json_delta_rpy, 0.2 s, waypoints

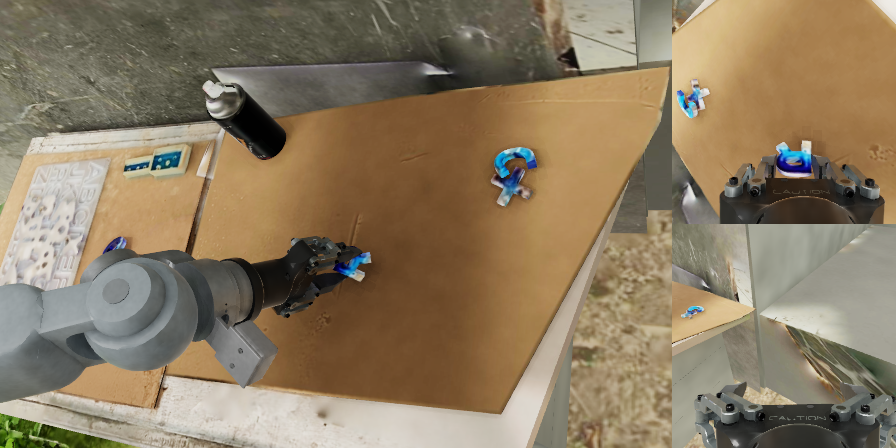R 296 -557 223, 70 41 -58, 51 -86 1, 101. L 381 144 57, 46 -19 -87, -65 59 -48, 39. Camera 175 -202 704, 33 47 -82, 18 -88 -44

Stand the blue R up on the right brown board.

{"left": {"position": {"x": -24.0, "y": 24.0, "z": 1.1}, "rotation": {"roll": 13.6, "pitch": -3.7, "yaw": -11.6}, "grip": 0.28}}
